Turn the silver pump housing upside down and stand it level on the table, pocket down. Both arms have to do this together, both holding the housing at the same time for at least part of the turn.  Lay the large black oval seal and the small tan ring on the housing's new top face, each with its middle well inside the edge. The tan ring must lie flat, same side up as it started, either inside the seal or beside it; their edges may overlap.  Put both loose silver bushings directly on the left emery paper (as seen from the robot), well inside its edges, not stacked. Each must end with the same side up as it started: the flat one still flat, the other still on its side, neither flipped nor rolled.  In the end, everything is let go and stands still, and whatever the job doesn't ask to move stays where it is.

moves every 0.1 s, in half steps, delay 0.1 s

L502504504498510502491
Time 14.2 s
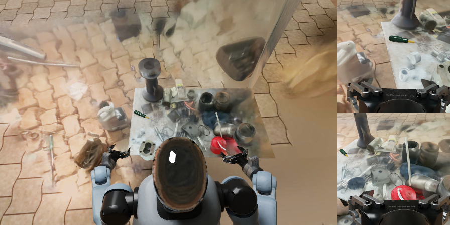C559 R582780360474560576595503531104e583740214 L421819382518558579598500478104e430765235

L505510510494518503491
L506518518490530505478
L510524521488538505482
L509532529489540507474
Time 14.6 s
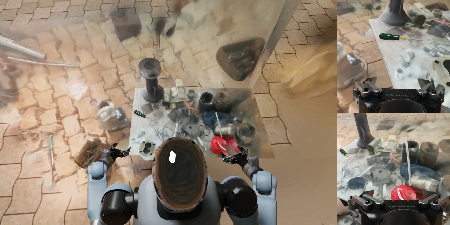C559 R582780360474560576595503531104e583740214 L424821384530562572592500462086e420763241

L515540533489540507482
L517542532492524505487
L517542532496510502494
L516528517
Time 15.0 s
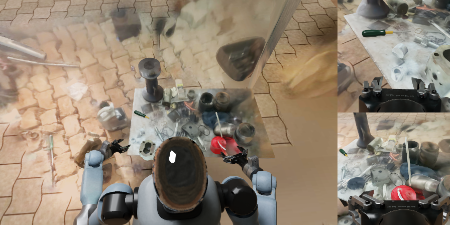C559 R582780360474560576595503531104e583740214 L427828391542567561582501442063e407762255

L505510506
hold
hold
hold
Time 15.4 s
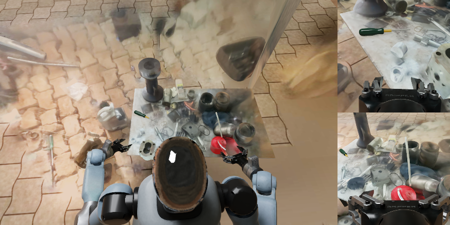C559 R582780360474560576595503531104e583740214 L428830392543568560581501441062e408763259

hold
L511512509
L518526520
L525536530
L523538532
L521532528
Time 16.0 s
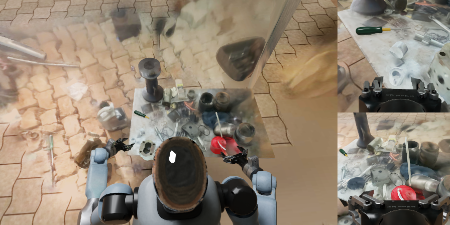C559 R582780360474560576595503531104e583740214 L432835396543568560581501441062e410765263

L514526523
L505514512500498500460
L500504504498498500460
L498500500500500500460
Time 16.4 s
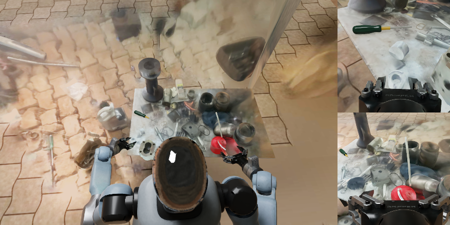C559 R582780360474560576595503531104e583740214 L434839400543568560581500442043e412767267

L500500500500500500465
L500500500500500500465
L500500500500500500465
L500476500
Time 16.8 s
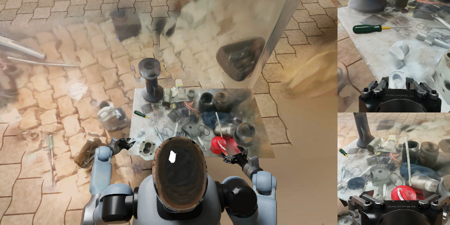C559 R582780360474560576595503531104e583740214 L434839400543568560581500442035e412767267

L500452500
L496432502
L496430504
L498456502
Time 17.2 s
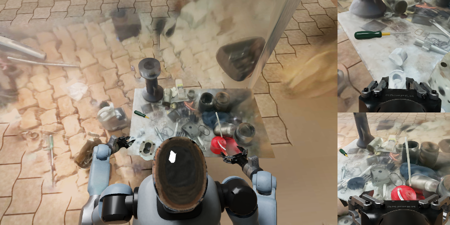C559 R582780360474560576595503531104e583740214 L435831400543568559581500442035e410766266

L500482502
hold
hold
hold
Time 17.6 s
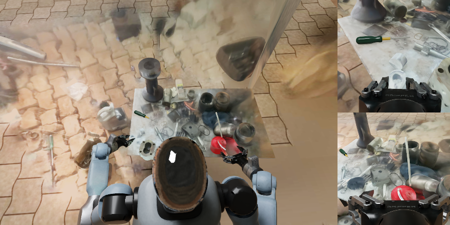C559 R582780360474560576595503531104e583740214 L435827400543568560581500441035e410766266

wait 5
L507494529500496500490
L518490559502492498490
L533484593504490498490
L539488609504486498490
L542484622506486497490
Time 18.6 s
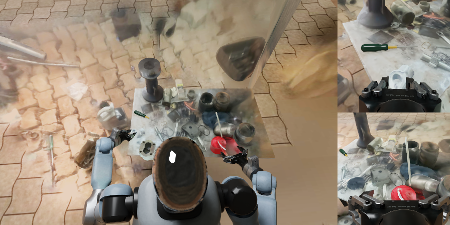C559 R582780360474560576595503531104e583740214 L438825413539567563585500447035e414768275

L544488624504486498490
L543490628504484498490
L547492630506484497490
L547502626504486498490
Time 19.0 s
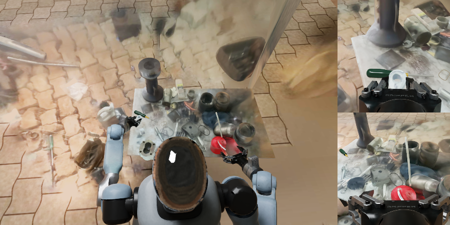C559 R582780360474560576595503531104e583740214 L445822439532564570591501458035e426771296

L547508626504486498490
L542512618504486498490
L541516609502486498490
L531536585496490500490e527448594
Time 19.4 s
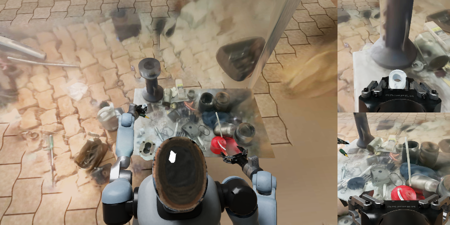C559 R582780360474560576595503531104e583740214 L453823465525561576595501468035e438766316

L527550566492492501490e517440591
L509564531488496505490
L511566509486500503490
L502554500488500503490
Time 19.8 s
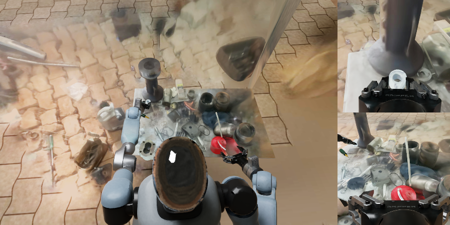C559 R582780360474560576595503531104e583740214 L457832476521564574596500473035e443757332

L502540498492500503490
L504520500496502502517
L506508497498502502517
L506500501500502500515
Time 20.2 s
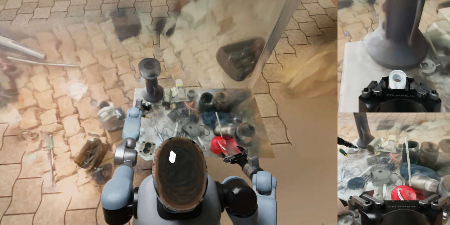C559 R582780360474560576595503531104e583740214 L457838476520568571596500473041e445752337

L506500499500502500505
L504502500
L504500500
L504502500
L504502500
L504502500
L504500500
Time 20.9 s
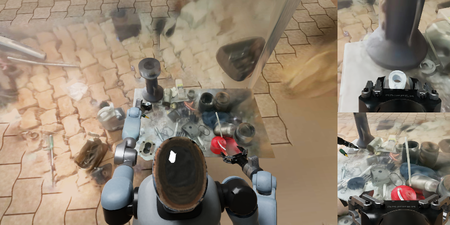C559 R582780360474560576595503531104e583740214 L457839476520568571596500473051e445752337

L504500500
L504500500
L504500500
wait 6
L497482490
L494464478
L482442462502504502500
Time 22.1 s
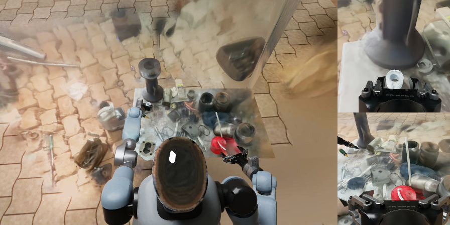C559 R582780360474560576595503531104e583740214 L458837474520569570596500472051e443754334

L479430448502508500500
L468446423504526500500
L464468403504544500500e376508426
L449492390502548504507e369488433
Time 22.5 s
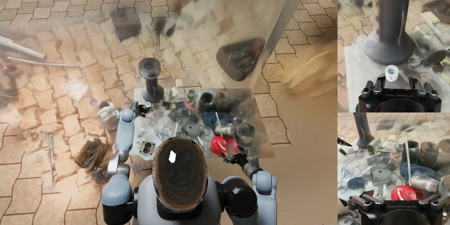C559 R582780360474560576595503531104e583740214 L454827460531568566591499459051e431762320

L453498390500550504507
L459498389500550502508
L451498392500548502505
L455498392500548502507
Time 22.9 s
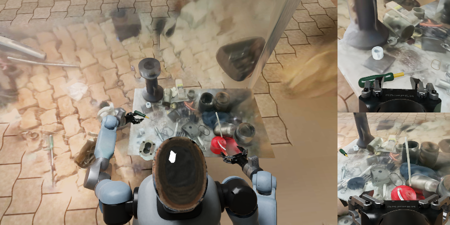C559 R582780360474560576595503531104e583740214 L446825437553568551569500428059e409758309

L453500392500546500505
L463508407498540500505
L472516422498536502500
L498522460500522502500
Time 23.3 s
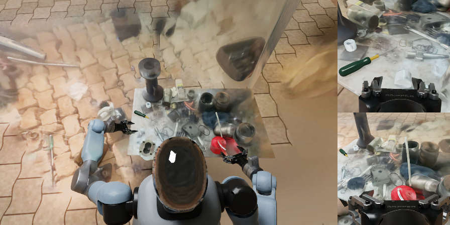C559 R582780360474560576595503531104e583740214 L440826415567568531541500409065e399752305

L511532493500506502500
L514520503
L504506502
L494498505
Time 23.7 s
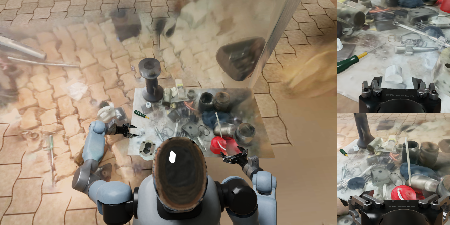C559 R582780360474560576595503531104e583740214 L443830412569568526535500406066e400752306

L494498505
L494498505
L494498505
L494498505
L494498503
L496498502
hold
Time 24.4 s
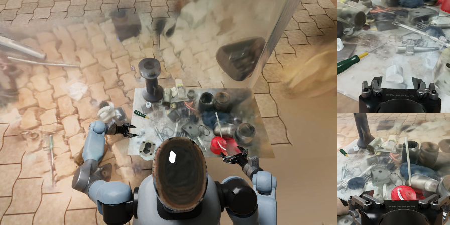C559 R582780360474560576595503531104e583740214 L442830412568568526535500406066e400752307

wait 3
L512514503
L525526508
L541536508
L543540510
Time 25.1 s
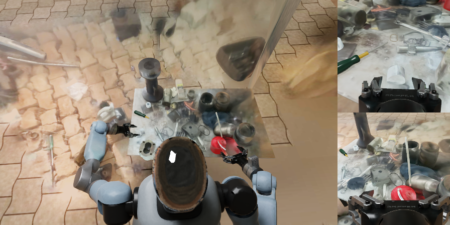C559 R582780360474560576595503531104e583740214 L445833414568568527536501407066e402753308

L537536508
L529528507
L516516502498502498460
L508506499498502498460
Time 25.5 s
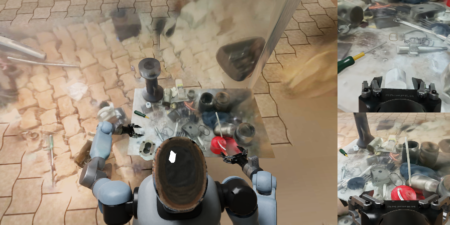C559 R582780360474560576595503531104e583740214 L451839416568568527536501407061e407755311

L502502498500500500460
L506502497500500500464
L506502495500502500472
L504502496500502500472
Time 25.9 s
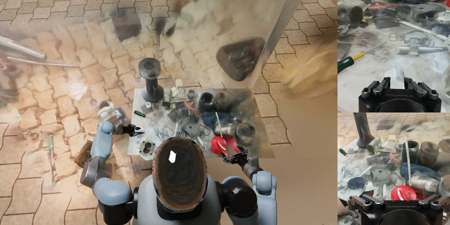C559 R582780360474560576595503531104e583740214 L451839416569568526536501407029e407755312

L504502496498500500472
L502478496
L504454498
L504436502
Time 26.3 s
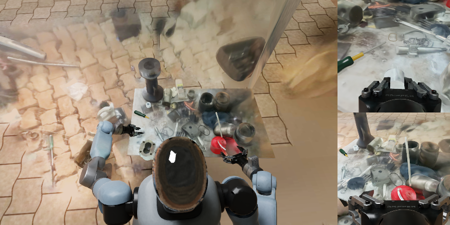C559 R582780360474560576595503531104e583740214 L451837415568569526536499407029e406755311

L506432499
L506458497
L506484499
L506500495
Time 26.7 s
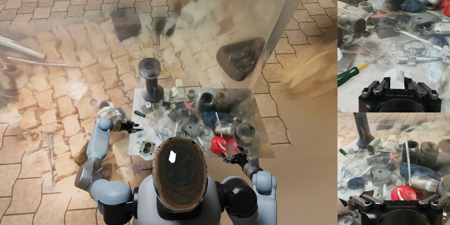C559 R582780360474560576595503531104e583740214 L450827416568568526536500407029e402753308

L506500495
L506500495
L506500497
L506500497
L504500498
L504500498
L506500497
L506500497
L506500497
L506500497
L505498514502490498490
L507498529502478498490
L510496545504466498490
L513494555504458498490
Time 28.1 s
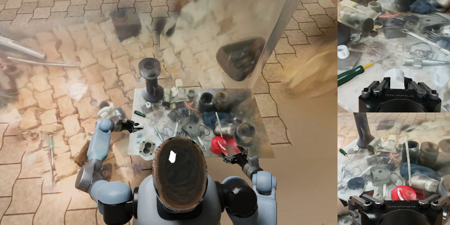C559 R582780360474560576595503531104e583740214 L450827421565568535547501412029e404755306

L516494559504454496490
L514492563506454495490
L514492563506452495490
L512490565506450495490
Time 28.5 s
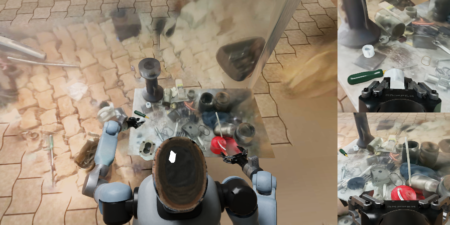C559 R582780360474560576595503531104e583740214 L451827434549566557575502433029e411762302

L516490565504452496490
L514490565504452496490
L512490565506452495490
L510494563506452495490
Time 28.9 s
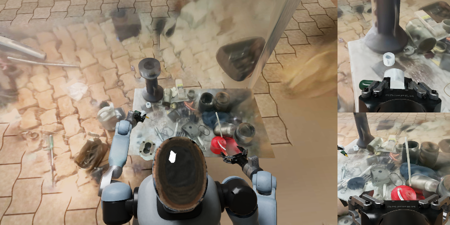C559 R582780360474560576595503531104e583740214 L452825449526563573594502465029e428769303

L508500558504454496490
L507498556502458496490e573496543
L506520546498466496490e547484550
L508538539494474499490
